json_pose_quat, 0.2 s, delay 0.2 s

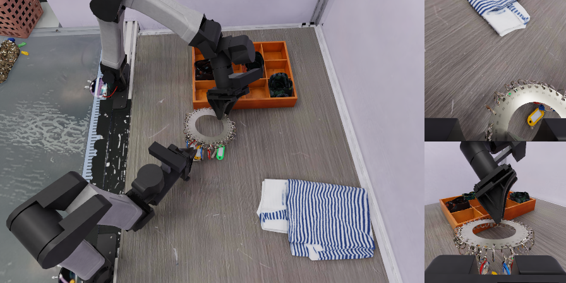R 258 -5 69, 60 79 -12, 80 -60 -1, 10. L 355 114 75, 19 -65 -74, -74 -59 33, 27. Camera 291 -361 832, 3 45 -89, 100 -7 0
{"right": {"position": [0.258, -0.005, 0.069], "rotation": [0.298, -0.672, -0.330, -0.592], "gripper": 0.010}, "left": {"position": [0.355, 0.114, 0.075], "rotation": [0.282, 0.862, -0.356, 0.225], "gripper": 0.027}}

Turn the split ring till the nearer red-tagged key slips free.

{"right": {"position": [0.236, -0.015, 0.084], "rotation": [0.300, -0.670, -0.343, -0.586], "gripper": 0.012}, "left": {"position": [0.334, 0.122, 0.078], "rotation": [0.256, 0.883, -0.322, 0.228], "gripper": 0.000}}
